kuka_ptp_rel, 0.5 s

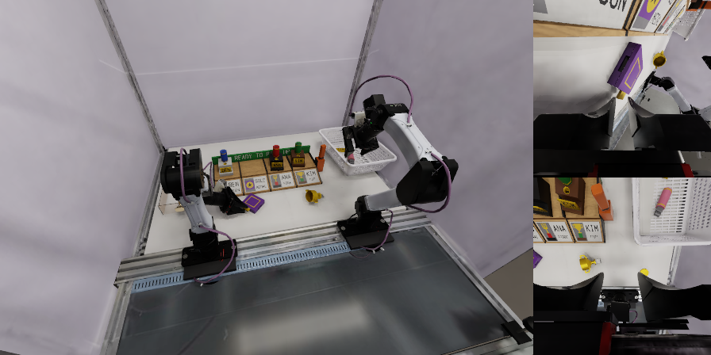R joints -5 57 68 -67 -3 -4, 210 -318 229, 56 0 -83, 1 -100 0, 70. L joints 1 85 21 -7 55 -22, 179 161 29, 19 -82 -54, 13 -53 84, 25. Camera -432 176 756, 72 -14 -68, -19 -98 0

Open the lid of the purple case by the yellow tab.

R: GRIP(70.3)
L: PTP_REL {A1 -0.31, A2 0.12, A3 -0.02, A4 0.31, A5 -0.09, A6 -0.37}
L: GRIP(23.7)
